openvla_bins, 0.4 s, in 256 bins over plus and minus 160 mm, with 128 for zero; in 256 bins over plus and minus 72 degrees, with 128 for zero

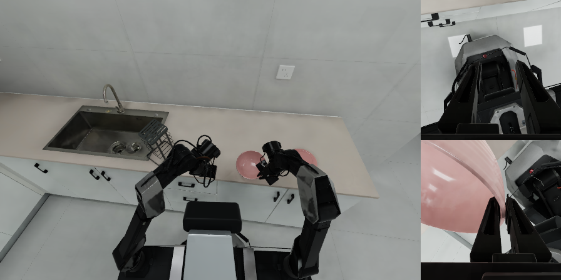R 236 176 874, -21 45 87, 53 80 -28, 5. L -11 143 783, 26 33 91, 95 9 -31, 33. Camera 903, -2 -64 -76

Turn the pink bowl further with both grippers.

96 131 113 143 114 83 0 128 128 128 128 128 128 94
